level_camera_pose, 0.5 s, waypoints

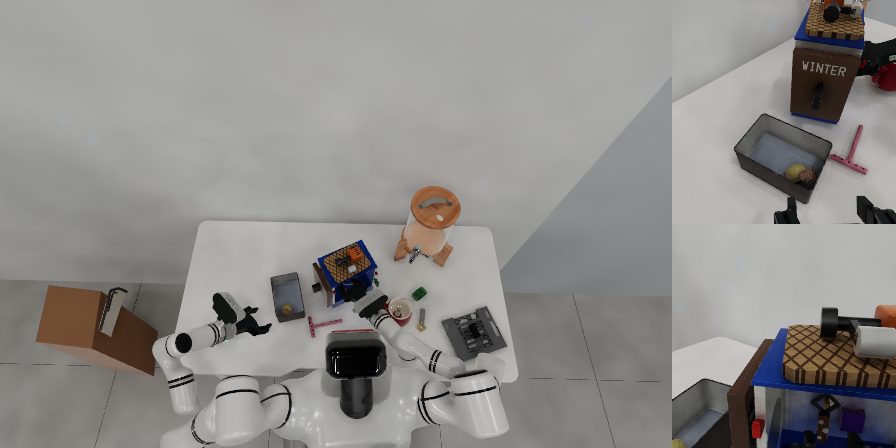R 34 1275 507, -49 42 76, 84 0 55, 34. L -234 1236 373, 47 77 43, 68 0 -74, 62. Camera 1396, 0 87 50, 100 0 0
R508819377451542576584500555034 L441809343547577543568500426062

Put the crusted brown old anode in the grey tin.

R508820379451542576584500554034
